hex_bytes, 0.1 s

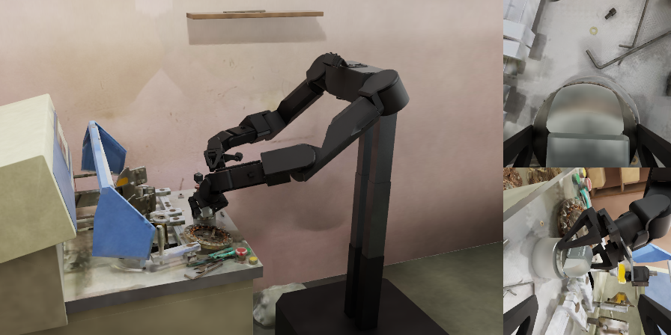R -138 688 1810, 2 34 -94, -13 -93 -34, 80. L -167 776 1662, -29 87 41, 82 0 57, 81. Camera 834, 0 34 94, 100 0 0

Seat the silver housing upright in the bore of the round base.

7FB8008017FC7FC7F03278008008007FE7F97FD8BF
